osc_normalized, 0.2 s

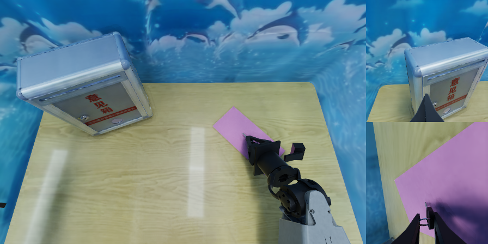R 540 -209 29, 74 17 -65, -64 -14 -76, 16. L 481 284 310, 98 -6 -21, -6 -100 1, 0. Camera 414 -7 548, 34 1 -94, 0 -100 -2

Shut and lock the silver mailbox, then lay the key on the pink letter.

[-0.015, 0.000, -0.009, -0.002, -0.011, 0.014, 0.57, 0.000, 0.000, 0.000, 0.000, 0.000, 0.000, 1.00]
